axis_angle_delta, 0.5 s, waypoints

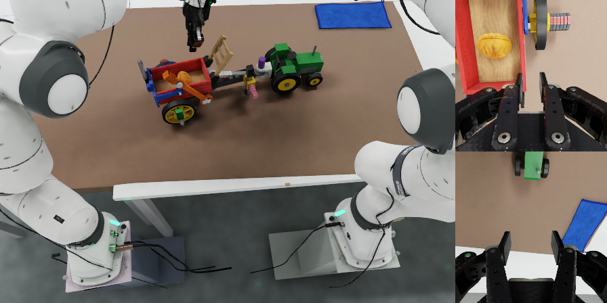R 504 -367 363, 8 -16 -98, 98 18 5, 54. L 501 86 189, -3 19 -98, 98 21 1, 24. Camera -235 17 914, 44 -3 -90, -6 -100 0

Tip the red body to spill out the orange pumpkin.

right position: -2.6 -6.2 -4.6; rotation: 0.37 -0.17 -0.91 18.7; gripper: 5.4
left position: -1.0 -0.9 -0.4; rotation: -0.61 0.08 0.79 3.0; gripper: 2.4
